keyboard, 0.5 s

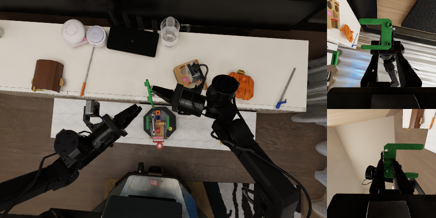R -21 548 76, -95 10 29, 5 98 -17, 14. L -73 545 27, 76 9 64, -5 -98 19, 33. Camera 870, -1 100 5, 100 1 0

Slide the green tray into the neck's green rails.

R> a1 f1 s1 x14 L> a3 s2 x1
